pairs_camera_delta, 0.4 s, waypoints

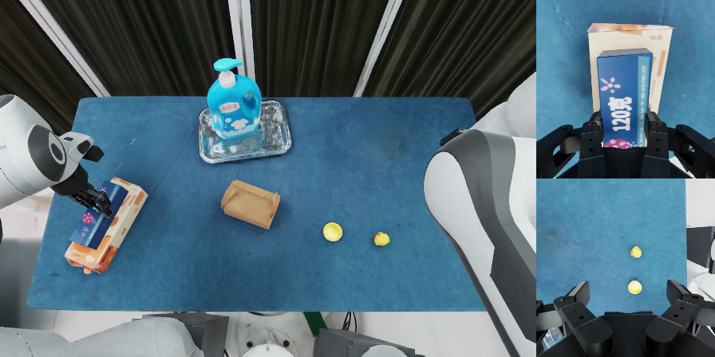R 291 21 574, 1 34 94, -10 93 -34, 85. L -412 75 823, 15 61 78, 91 22 -35, 39. Camera 863, -1 -36 -93

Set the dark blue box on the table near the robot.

L: position x=+2 y=+3 z=-12 rotation rx=+0.5 ry=+0.9 rz=+1.2 grip=-39
